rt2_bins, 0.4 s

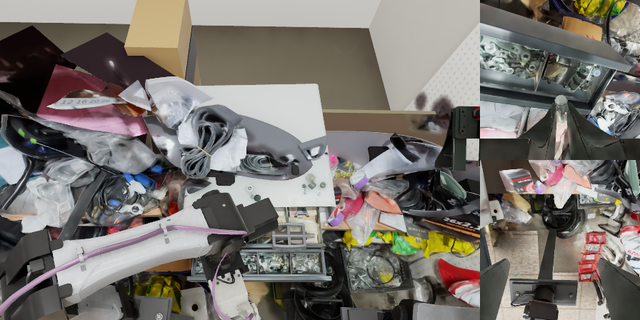R 273 -347 1467, 49 2 -87, 4 -100 -1, 87. L 122 100 1259, -20 2 -98, -38 92 10, 9. Camera -8 46 1953, 47 2 -88, 5 -100 1

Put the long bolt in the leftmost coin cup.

0 128 128 128 128 128 128 0 129 127 110 128 126 128 247
